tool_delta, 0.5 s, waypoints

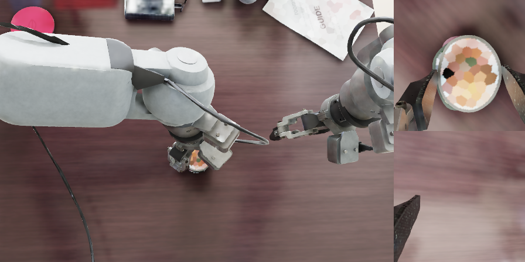R 234 760 188, -26 97 -1, -94 -26 -21, 89. L 62 842 163, 13 99 -10, -61 0 -79, 55. Camera 872, 8 97 24, 100 -8 0

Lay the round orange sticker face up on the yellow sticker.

R500500500500500500501 L499499500500500500494
